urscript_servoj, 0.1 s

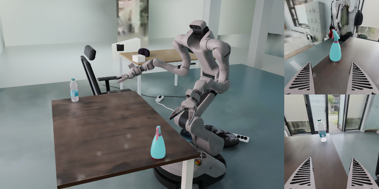R joints -80 1 45 -137 17 -47 11, 425 -580 150, 83 -37 -42, -42 -91 0, 119. L joints 77 -6 -12 -144 -6 50 13, 510 393 152, 84 34 -42, 37 -93 0, 119. Base. Camera 1473 1441 838, -51 -79 -34, -84 55 0
servoj([-1.3938, 0.0259, 0.7824, -2.3894, 0.2892, -0.8202, 0.1925]) # right
rq_move(2) # right
servoj([1.3469, -0.1053, -0.2020, -2.5078, -0.1031, 0.8790, 0.2210]) # left
rq_move(2) # left
set_base([0.000, 0.000, 0.0000])

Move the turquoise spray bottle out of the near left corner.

rq_move(3) # left
set_base([0.009, -0.004, 0.0080])
